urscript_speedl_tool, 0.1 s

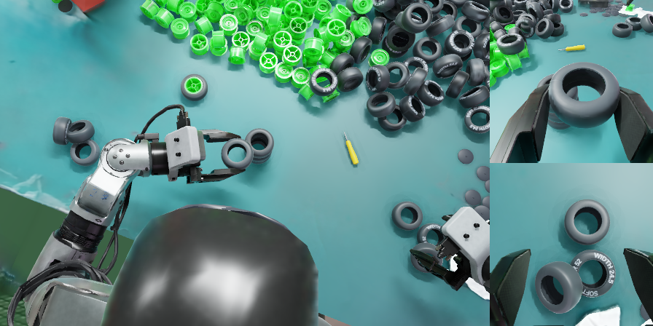R 299 657 21, -37 84 40, 75 1 67, 71. L -14 619 146, 96 27 11, 11 4 -99, 46. Camera 722, 0 98 21, 100 0 0

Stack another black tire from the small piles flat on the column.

speedl(in_tool([0.027, 0.027, 0.090, -0.02, 0.00, -0.01]), a=5) # right
rq_move(32) # right
speedl(in_tool([0.021, -0.047, 0.074, -0.02, -0.04, 0.01]), a=5) # left
rq_move(145) # left
